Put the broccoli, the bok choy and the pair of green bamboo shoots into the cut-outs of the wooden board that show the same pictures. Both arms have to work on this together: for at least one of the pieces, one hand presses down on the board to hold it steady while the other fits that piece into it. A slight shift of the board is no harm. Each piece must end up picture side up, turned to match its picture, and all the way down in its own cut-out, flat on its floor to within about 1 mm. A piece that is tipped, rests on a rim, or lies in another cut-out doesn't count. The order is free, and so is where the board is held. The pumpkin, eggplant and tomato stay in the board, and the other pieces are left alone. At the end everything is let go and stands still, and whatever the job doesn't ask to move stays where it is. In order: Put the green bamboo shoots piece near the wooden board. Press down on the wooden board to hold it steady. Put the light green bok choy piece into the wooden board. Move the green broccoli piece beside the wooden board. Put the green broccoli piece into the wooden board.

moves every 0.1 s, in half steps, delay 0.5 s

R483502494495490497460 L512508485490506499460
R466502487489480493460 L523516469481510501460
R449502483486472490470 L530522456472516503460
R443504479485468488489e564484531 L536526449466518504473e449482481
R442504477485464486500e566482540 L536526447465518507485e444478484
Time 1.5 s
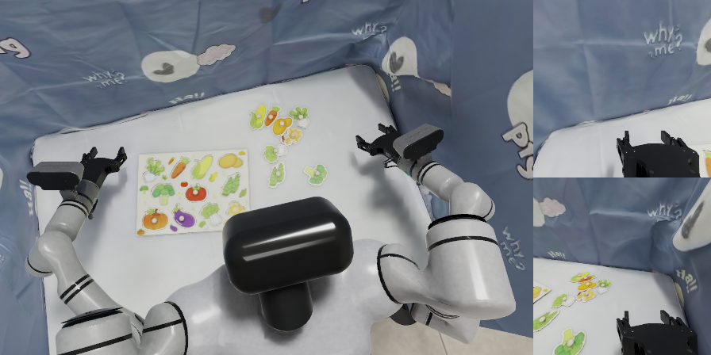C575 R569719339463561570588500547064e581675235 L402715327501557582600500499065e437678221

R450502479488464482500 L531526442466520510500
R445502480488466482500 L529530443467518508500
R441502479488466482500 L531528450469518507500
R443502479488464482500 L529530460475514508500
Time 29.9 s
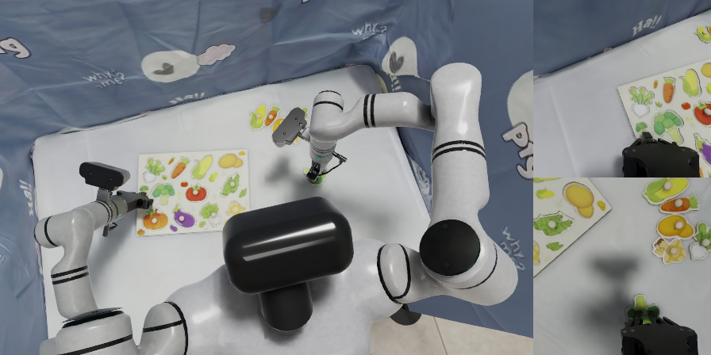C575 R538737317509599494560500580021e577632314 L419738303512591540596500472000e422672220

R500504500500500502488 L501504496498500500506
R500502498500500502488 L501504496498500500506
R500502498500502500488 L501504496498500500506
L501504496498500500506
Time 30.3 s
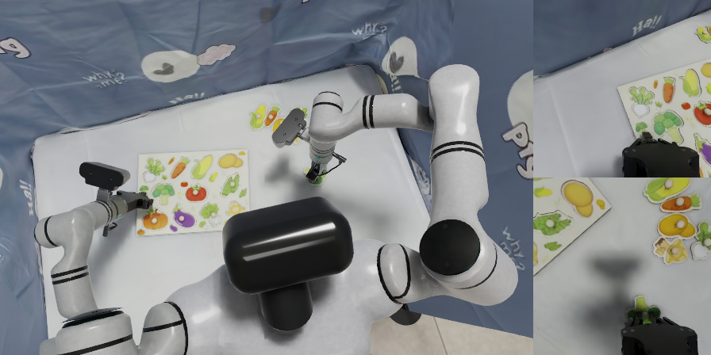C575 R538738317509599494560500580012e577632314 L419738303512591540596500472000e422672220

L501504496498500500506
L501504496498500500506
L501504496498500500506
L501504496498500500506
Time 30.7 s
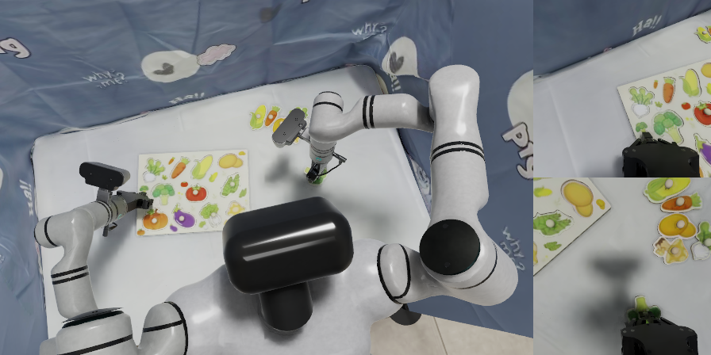C575 R538738317509599494560500580012e577633314 L419738303512591540596500472000e422672220

L501504496498500500506
L501504496498500500506
L501504496498500500506
R500484498 L501504496498500500506
R500464498500498500490 L501504496498500500506
R494454500502488500490 L501504496498500500506
R488456499502478500490 L501504496498500500506
R479472495500468500490 L501504496498500500506
R477488494500464500490 L501504496498500500506
R474496489500462500490 L501504496498500500506
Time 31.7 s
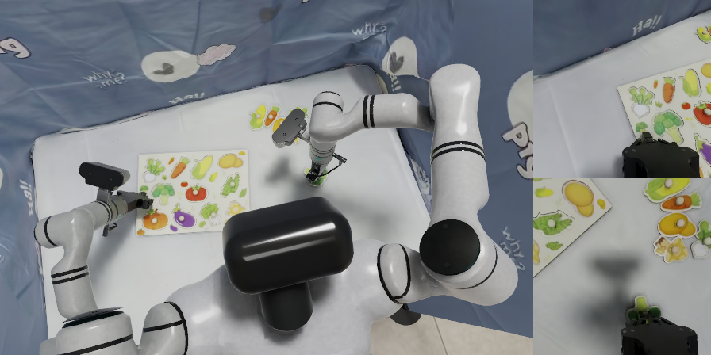C575 R538736316509599493560500580012e577631314 L419738303512591540596500472000e422672220

R476500488500460500490 L501504496498500500506
R476500488500460500490e479510501 L501504496498500500506
R476500488500462500490e479512501 L501504496498500500506
R472500487500462502490 L501504496498500500506
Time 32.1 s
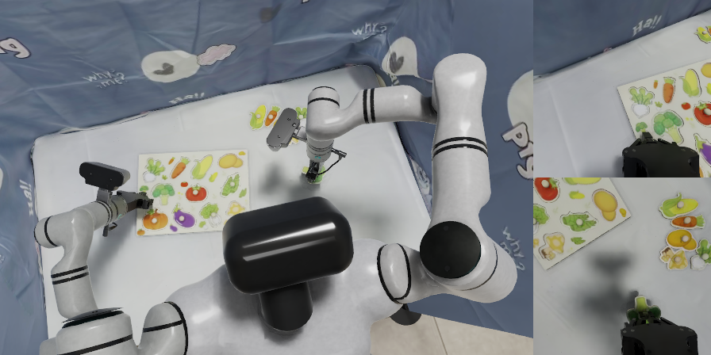C575 R535729315510599495544500590012e575627315 L419738303512591540596500472000e422672220

R474500489501462502490 L501504496498500500506
R474500489502462500490 L501504496498500500506
R472500489500460500490 L501504496498500500506
R472500489500460500490 L501504496498500500506
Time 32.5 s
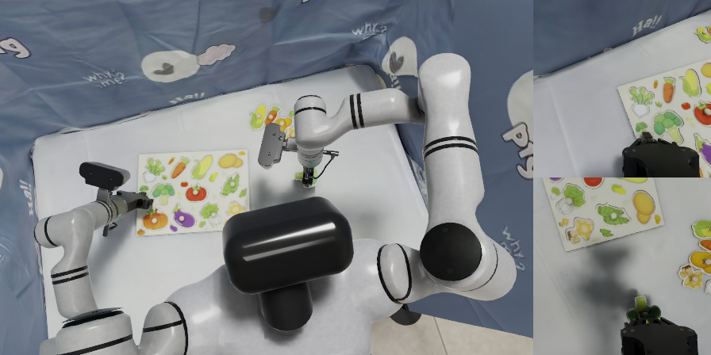C575 R530729313511599498517500599012e570628316 L419738303512591540596500472000e422672220

R476500490500462500490 L501504496498500500506
R474500489500462500490 L501504496498500500506
R472500489500462502490 L501504496498500500506
R472502489500460502490e480510497 L501504496498500500506
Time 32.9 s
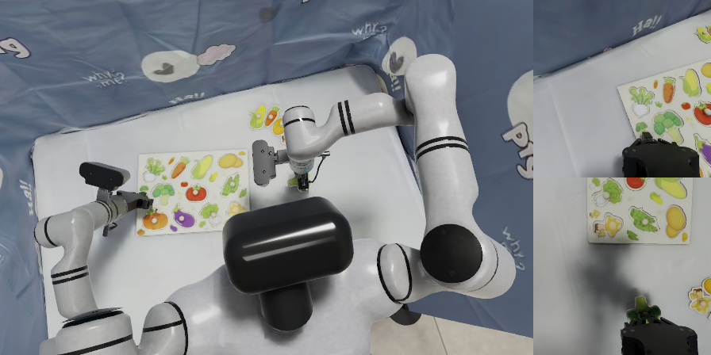C575 R525729311511599501488500599012e565628316 L419738303512591540596500472000e422672220

R474502489502462500490e481512495 L501504496498500500506
R473500485500462500490 L501504496498500500506
R472498487500460500490 L501504496498500500506
R474500489500462502490 L501504496498500500506
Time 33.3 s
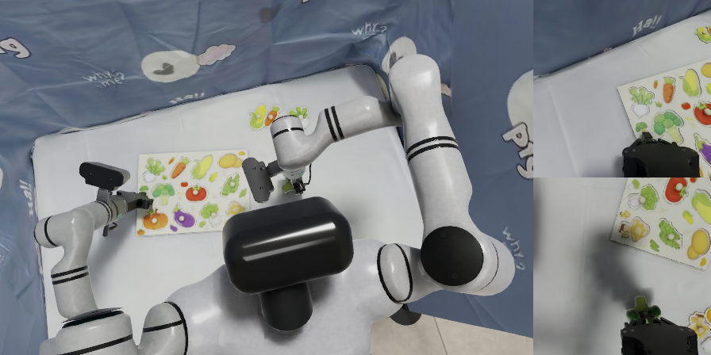C575 R520729309510599504460500592012e559628316 L419738303512591540596500472000e422672220

R474500489500462502490 L501504496498500500506
R474504487500464500490 L501504496498500500506
R474510487500464500490 L501504496498500500506
R480520491501474502490e490526491 L501504496498500500506
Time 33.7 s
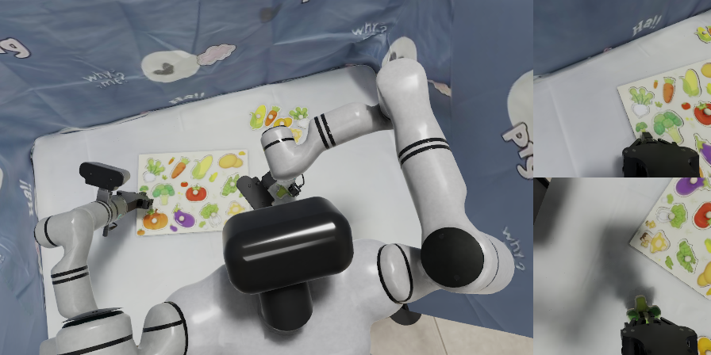C575 R514729306509599507433500574012e555629315 L419738303512591540596500472000e422672220

R486524497501484502490e498532491 L501504496498500500506
R493524494498490500490 L501504496498500500506
R495518497500494500490 L501504496498500500506
R497516497 L501504496498500500506
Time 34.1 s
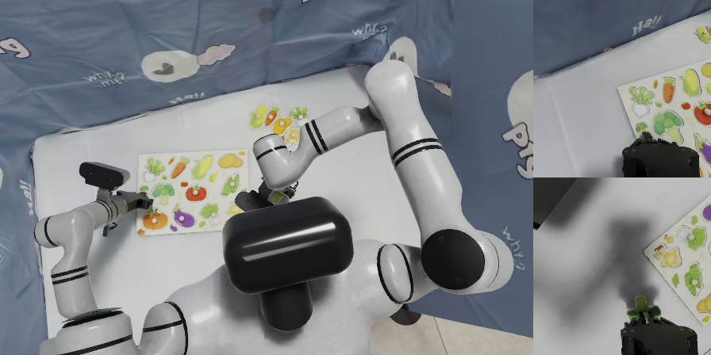C575 R510729304506599509415501553012e551630314 L419738303512591540596500472000e422672220

R499514498 L501504496498500500506
R499512498 L501504496498500500506
R499512498e507522496 L501504496498500500506
R500510500e508522494 L501504496498500500506
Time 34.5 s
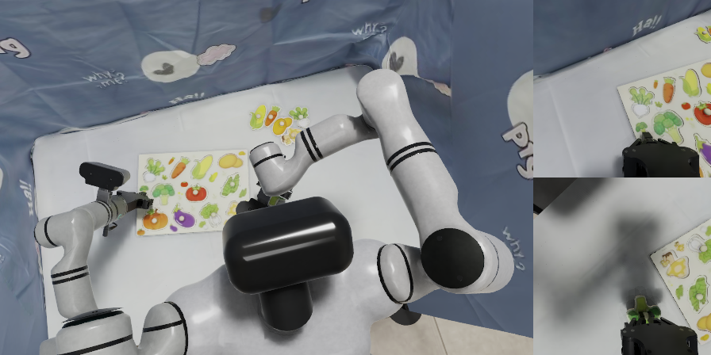C575 R508734304505599510410500545012e549633313 L419738303512591540596500472000e422672220

R502510499 L501504496498500500506
R500510500 L501504496498500500506
R498506500 L501504496498500500506
L501504496498500500506
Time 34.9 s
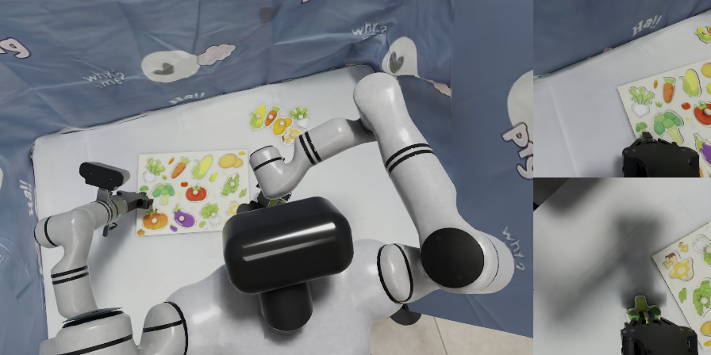C575 R507736303505599511410499544012e549635313 L419738303512591540596500472000e422672220

L501504496498500500506
L501504496498500500506
L501504496498500500506
L501504496498500500506
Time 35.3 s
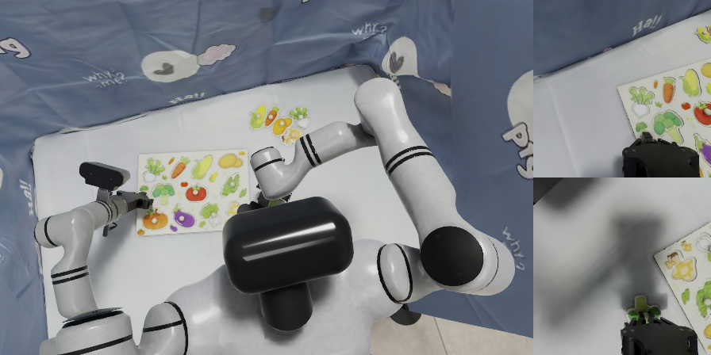C575 R508737303505599510410500544012e550638312 L419738303512591540596500472000e422672220

L501504496498500500506
L501504496498500500506
R500502500500500500514 L501504496498500500506
L501504496498500500506
R500500498500500500507 L501504496498500500506
R505500497 L501504496498500500506
R504480499 L501504496498500500506
R504462499 L501504496498500500506
R504442507500506500500e512476511 L501504496498500500506
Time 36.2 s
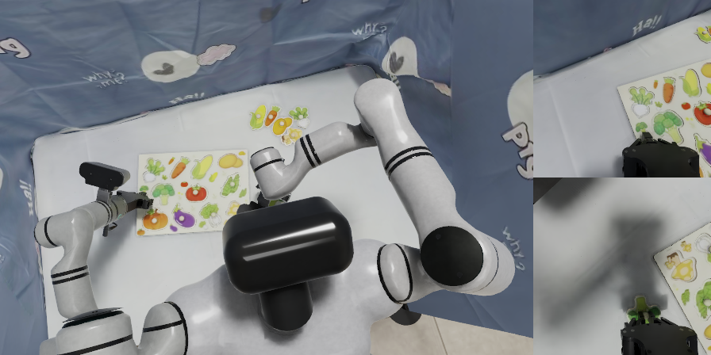C575 R507738303504599510410499544017e550638312 L419738303512591540596500472000e422672220

R510430511500510498500e513472512 L501504496498500500506
R510450511500508498500 L501504496498500500506
R514462516502516499500 L501504496498500500506
R523458522500528500500 L501504496498500500506
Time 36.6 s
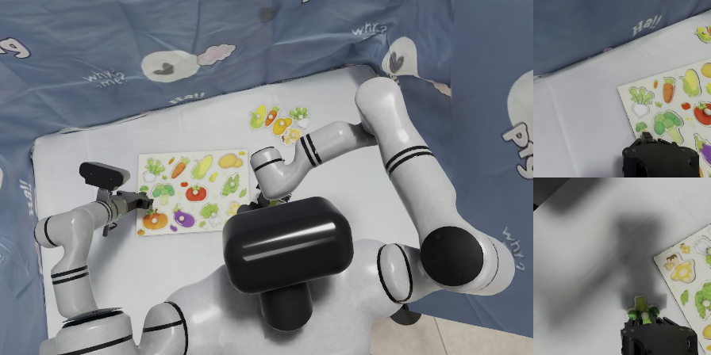C575 R507735303504599510410500544021e550637312 L419738303512591540596500472000e422672220

R525470529500534500500 L501504496498500500506
R529488532500538498500 L501504496498500500506
R530496528500538498500 L501504496498500500506
R529498530500538498500 L501504496498500500506
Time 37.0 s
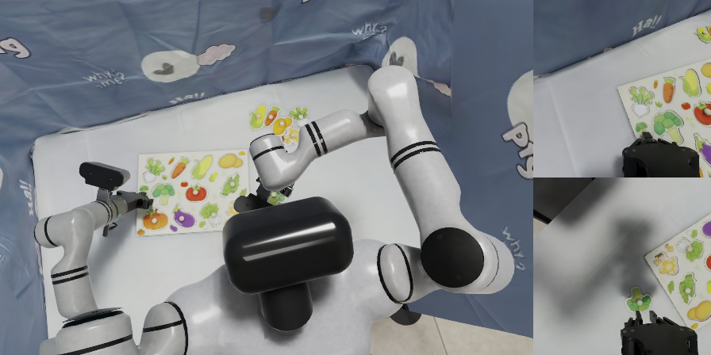C575 R508724304505599509413500550021e552632314 L419738303512591540596500472000e422672220

R530498528500538498500 L501504496498500500506
R530498528500538500500 L501504496498500500506
R530498528500538500500 L501504496498500500506
R529498530500538500500 L501504496498500500506
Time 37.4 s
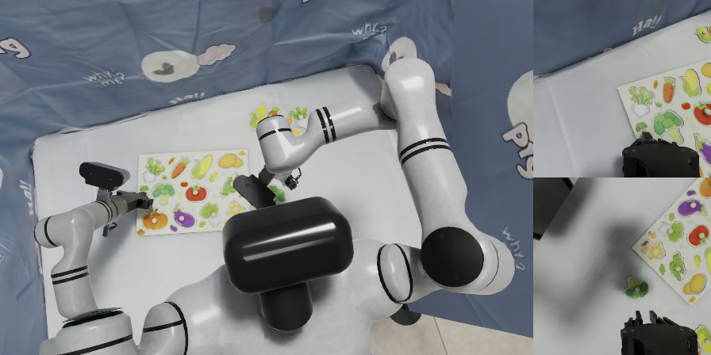C575 R512720309507599508428500570021e557630315 L419738303512591540596500472000e422672220

R528498528500538498500 L503484495498500500506
R530500528500538498500e521512497 L505466495498500500506
R526500525500536500500e524512496 L526454503498504501500
R529500524500534500500 L549456502493508502500
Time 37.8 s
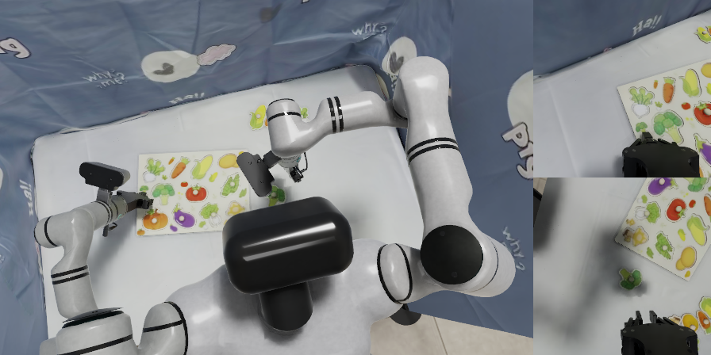C575 R518720314509599505450500586021e562630316 L419738303512591540596500472000e422672220

R520498518500524500500 L545470503495508503500
R518498517500520498500 L549484502495508505520
R518498517499524498500 L564492500491508504520
R520498518500526500500 L577492505491512502513
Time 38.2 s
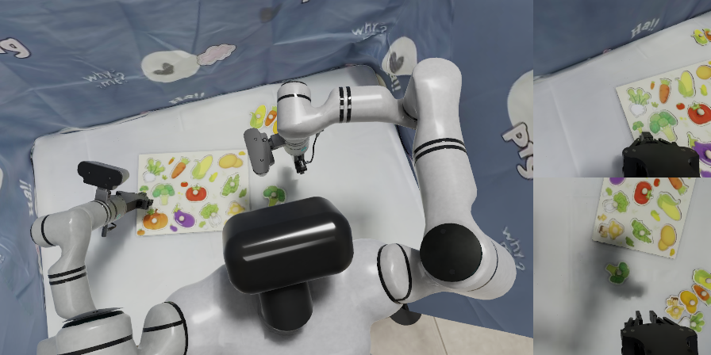C575 R523720321510599502478500598021e566631315 L422733302512592538596499472002e421672221

R514498510500516500500 L545494503495508503500
R513498512500516500500 L547496504495506503500
R514498516500522500500 L560498501493506504500
R520500520500524500500 L580496504493512502500e514498551
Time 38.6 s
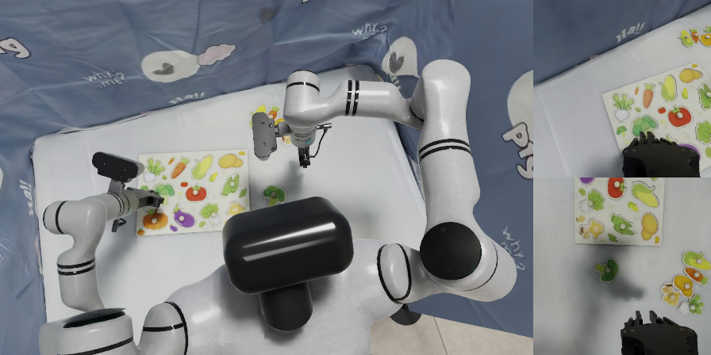C575 R526720324510599501493500600021e569631315 L431729301512594533595499468015e421672226

R512498511500516500500 L547496504496508501500e498492532
R512498511500516500500 L542498505495508503500
R515498514500522500500 L556500500492506506500
R520498520500526500500 L578496502493510504500
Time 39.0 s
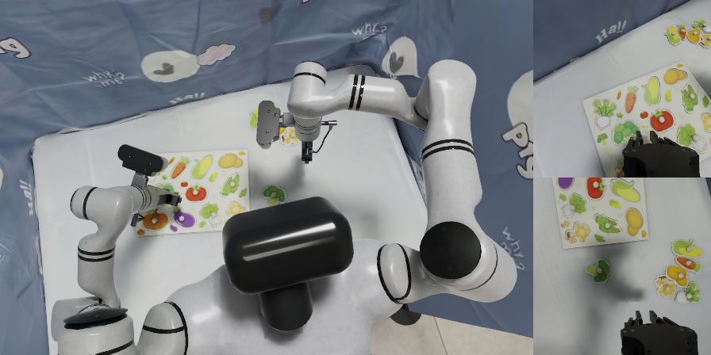C575 R529720327510599499507500600021e571631315 L442728301511596527593499464022e424673233

R512498511500516500500 L549496502495508503500e499486543
R512498511500516500500 L547498504495508503500e494480546
R514498516500522500500 L552498505492508506500
R518498519500526500500 L574496502493512504500
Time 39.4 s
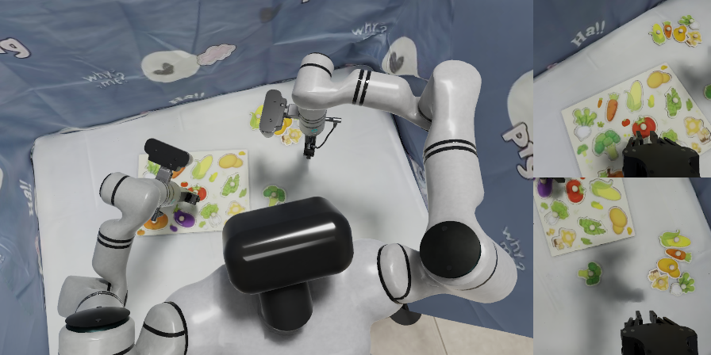C575 R532720329510599498521500598021e572631315 L454728301510597522591499459022e427673241

R512498511500514500500 L551496503496508501500
R512498511500514500500 L548496500495506503500e511476546
R514498516500522500500 L560498499492508506500e522468559
R518498519500526500500 L573496506495514505500
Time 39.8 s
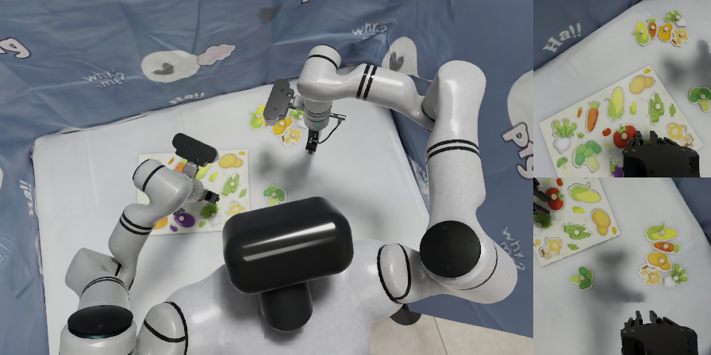C575 R534720332510599497534500594021e574631315 L465728301509598516589499455022e430671251

R510500511500516500500 L550496505498508501500
R512500511500516500500 L552496499495508503500e529472540
R514498516500524500500 L560500499492506506500e540462552
R516498517500524500500 L569496505495510505500
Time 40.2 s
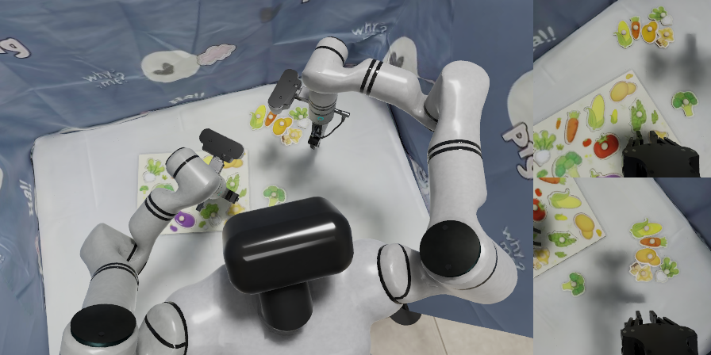C575 R537720335509599495548500588021e575631314 L478728301506599509587499450022e437667261

R510498511500514500500e503508497 L545496501496508501500
R510498511500516500500e503508497 L539496500496506501500
R514500510498518500500 L535500501497504503500e524466529
R514500510498518500500 L540500498498506501500e519462530
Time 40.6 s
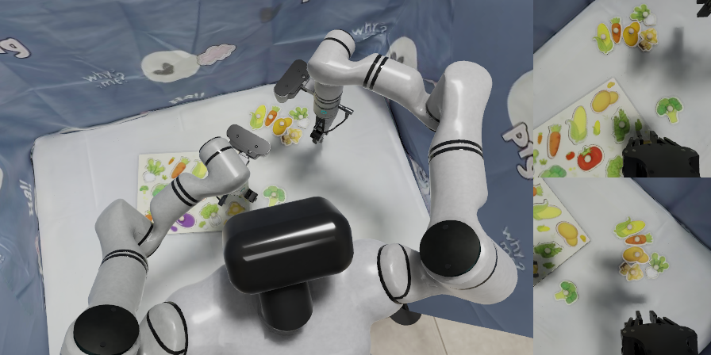C575 R540720338509599494561500579021e575631314 L490729301503600504585499447022e445663269

R511500507500514500500 L526498503
R507498506500510500500 L519498505500504502500
R508498508500512500500 L518500501
R508498510500514500500 L519502499e506472518
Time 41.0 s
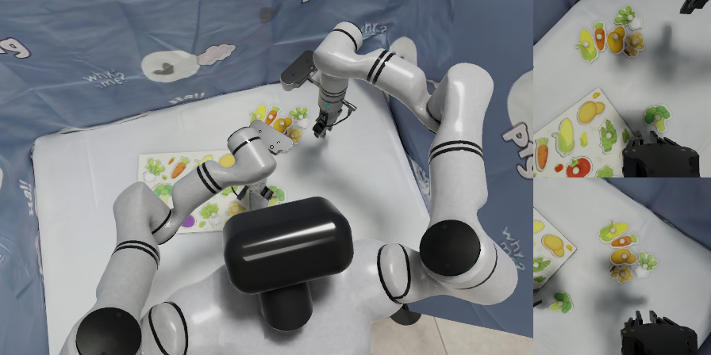C575 R542720341508599493570500571021e576632314 L499729301502600501582499443022e452658275

R508496510500514500500 L515502498498502500500e503468521
R507496512500512500500 L509500506
R505496512502512500500 L509502504
R506496510502512500500 L513502499500502502500
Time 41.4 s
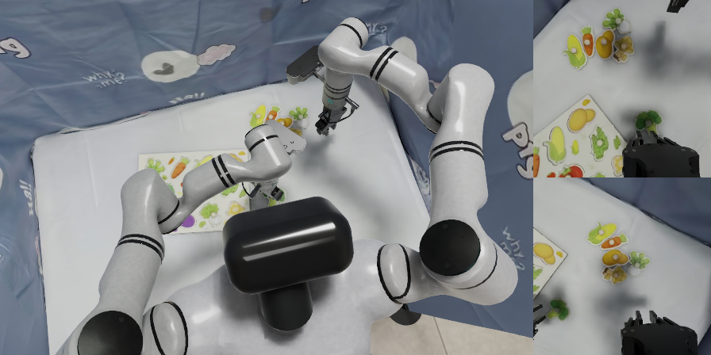C575 R544720342507599492576500565021e576632314 L502729302500600500581500441022e455653279

R504498507500508502500 L509502498e508480510
R503498503 L506500500e499482510
L501496504
hold
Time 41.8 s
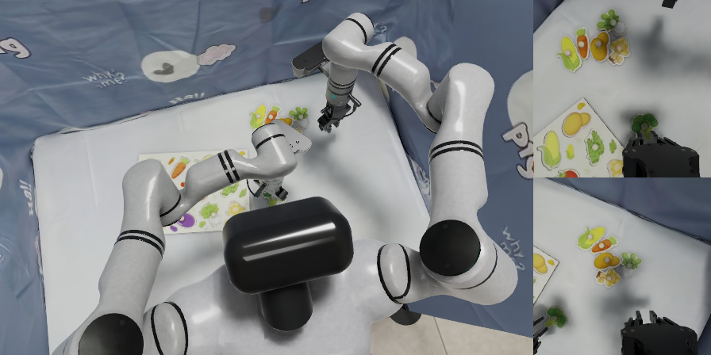C575 R546720344507599491581500558021e576632314 L504730302500600499581499441022e457649281

hold
hold
hold
hold
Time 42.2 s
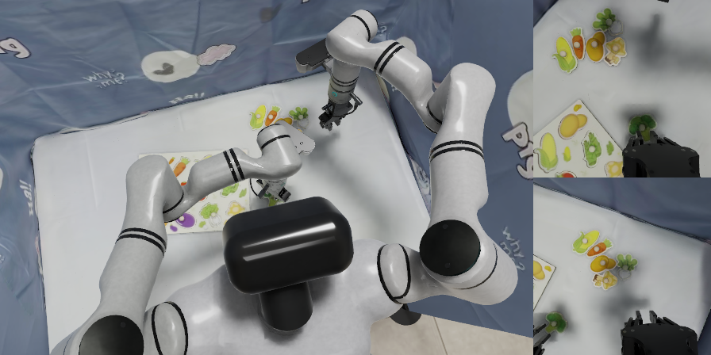C575 R546720345506599491584500555021e576632314 L506730301500600498580499440022e458647282

hold
L501512502
L503522505
L506524501
L504520499e503490505
L502518499e500484508
L501514504
L501512504
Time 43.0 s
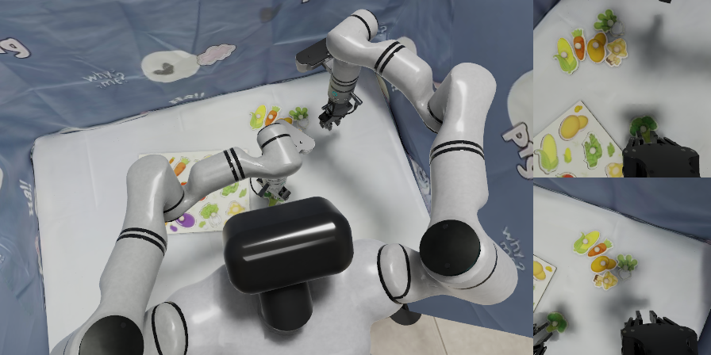C575 R546720345505599491584501555021e576632314 L506732302500600499580500441022e458647282

L502512500
L502512499
L502510499e500486508
L500506498e499480510
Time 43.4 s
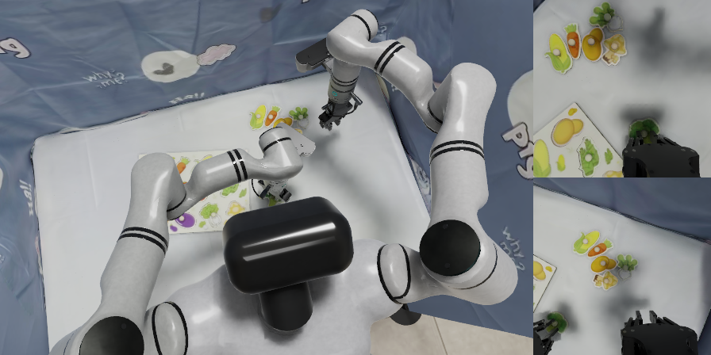C575 R546720345505599491584501555021e576632314 L506735302500600499580499440022e459646282

L501500502500502498478
L500500502500502498478
L500500500500500500489
L500502500500500500489
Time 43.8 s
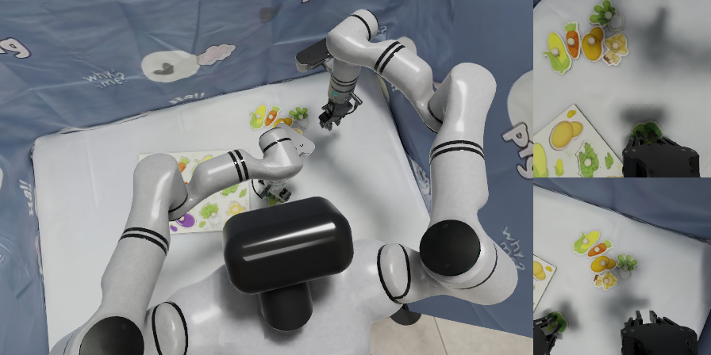C575 R546720345505599491584501555021e576632314 L507738302500600498580499441022e460646282

L500502498500500500489
hold
hold
hold
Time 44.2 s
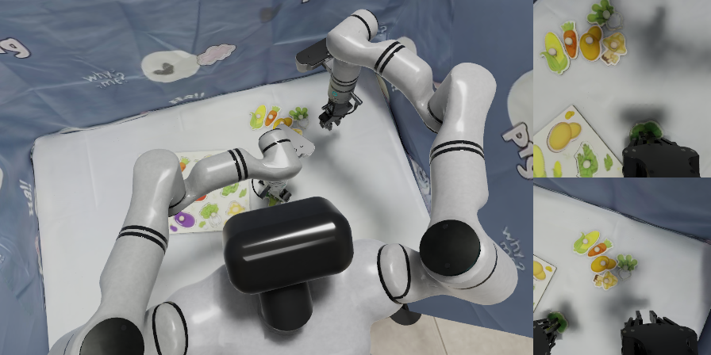C575 R546720345505599491584501555021e576632314 L507738303500600499580499440012e459644284

hold
L500484500
L498464500
L470456505500496500490
L443458506500490500490
L424472507500486502490
L422486507500488502490e427484502
L429494504500490500490e433488497
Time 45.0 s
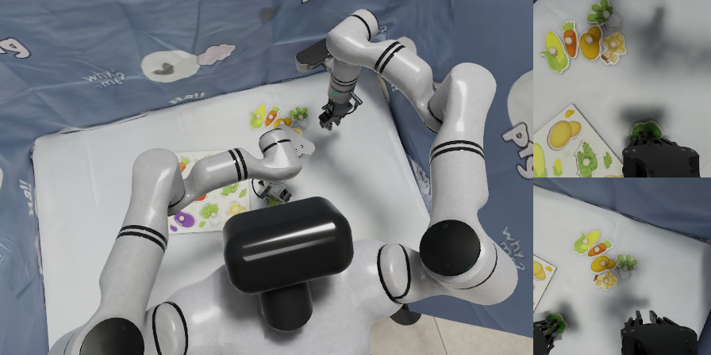C575 R546720345505599491584501555021e576632314 L507736302500600498580499440012e458643284

L430496507500488500490
L426500506500486500490
L429500504500488500490
L429500504500488500490
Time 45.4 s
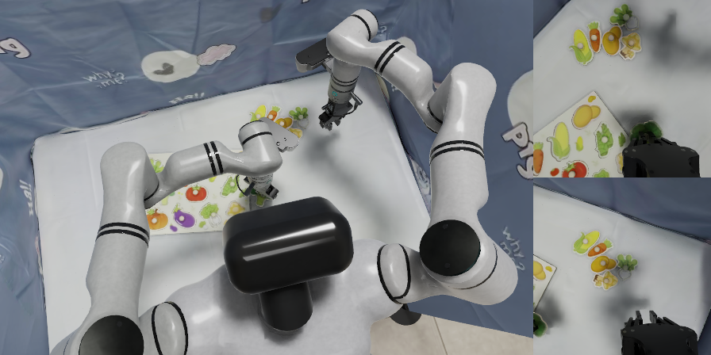C575 R546720345505599491584501555021e576632314 L496729302500600498583499445012e447640285

L427500504500488500490
L429500502500488500490
L431500503500488500490
L429500504500488500490
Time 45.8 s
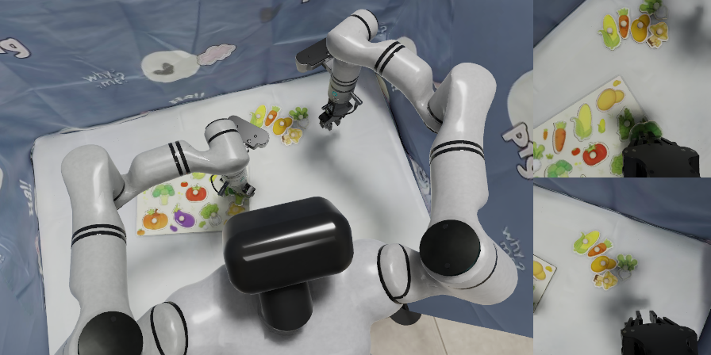C575 R546720345505599491584501555021e576632314 L482728303501600498587499451012e434639283

L431498505500488500490
L431498503500488500490e455504466
L429498502500488500490e456506462
L428502500500488502490
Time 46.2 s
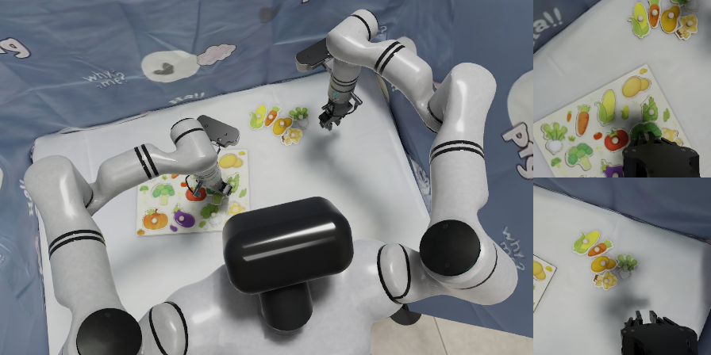C575 R546720345505599491584501555021e576632314 L468729303501600498591499458012e423638279

L427504502500488502490
L431504503500488500490
L437504502502488500490
L465502501502492500490
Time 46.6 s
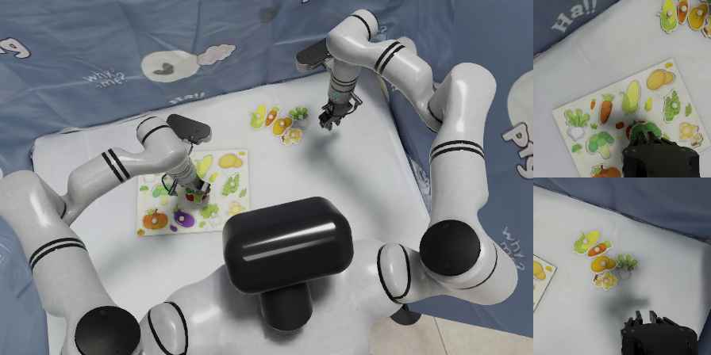C575 R546720345505599491584501555021e576632314 L453728304501600498594498466012e413637272

L473508501
L474512504500496500490
L471512501500494500490
L477510502
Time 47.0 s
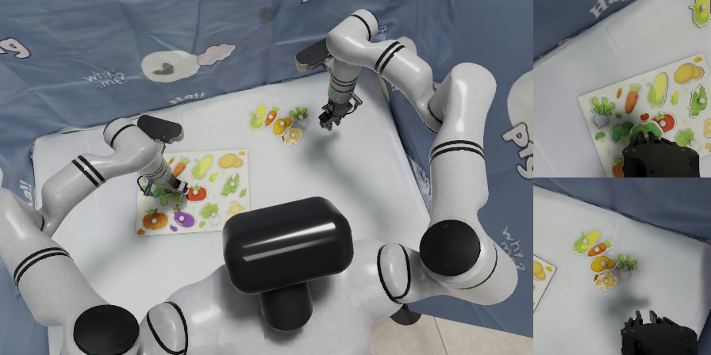C575 R546720345505599491584501555021e576632314 L441729304500600498596499472012e407637267

L481508501500496500490
L489510501
L495512503
L498514501
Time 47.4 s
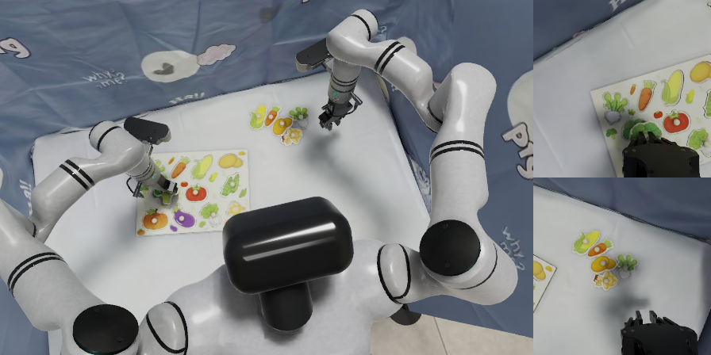C575 R546720345505599491584501555021e576632314 L435731304500600499597499475012e405637264

L498514500
L498512500
L498506500
hold
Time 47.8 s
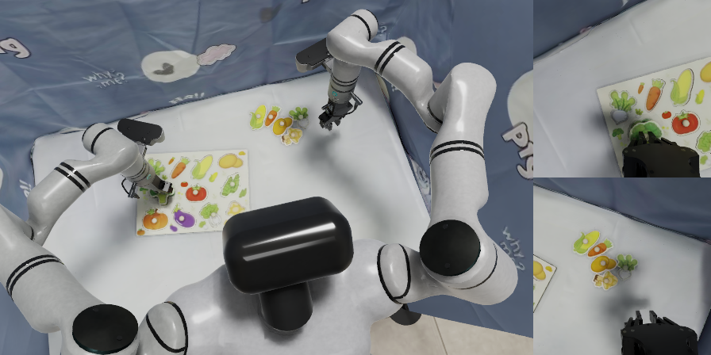C575 R546720345505599491584501555021e576632314 L432733304500600499597499477012e404638263

hold
hold
L500504500
L500508502
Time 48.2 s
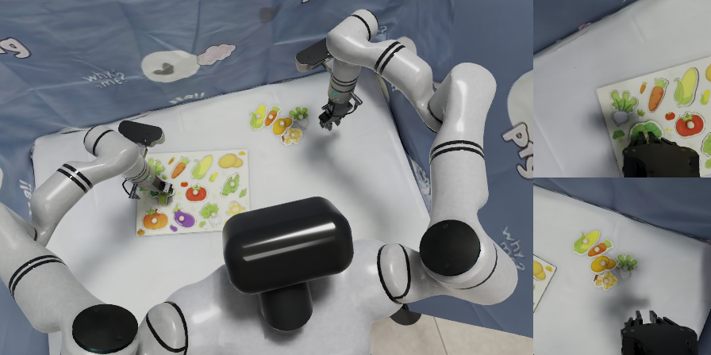C575 R546720345505599491584501555021e576632314 L431736304500600499597499477012e404639262

L500506500
L502504500
L502504500
L500504500
hold
L500502500
hold
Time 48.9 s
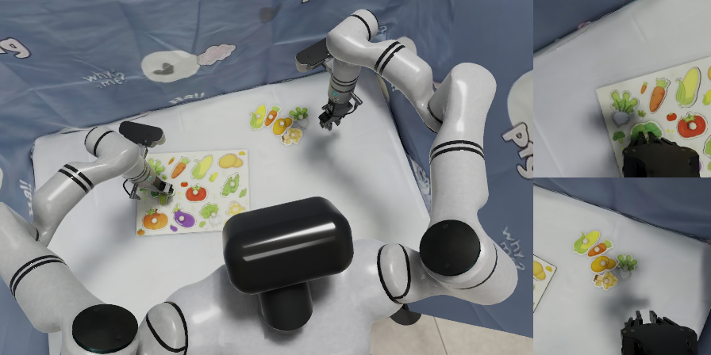C575 R546720345505599491584501555021e576632314 L431737304500600499597499477012e405640262

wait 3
L500502500500500502514
hold
L500500500500502500508
L500498500
L500486500
L500472498
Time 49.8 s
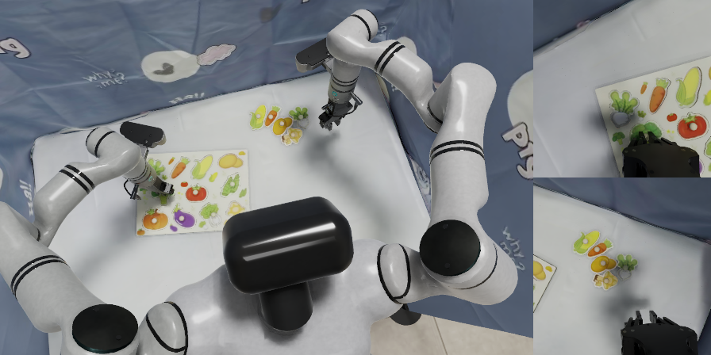C575 R546720345505599491584501555021e576632314 L431737304500600499597500477014e405640263

L497452495
L496440493
L491460485
L491482479
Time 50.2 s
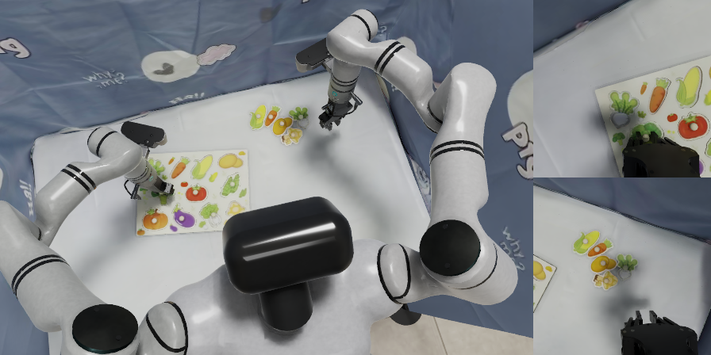C575 R546720345505599491584501555021e576632314 L431737304500600498597500476023e405640263

L490494475
L492494482
L494494484
L493496486
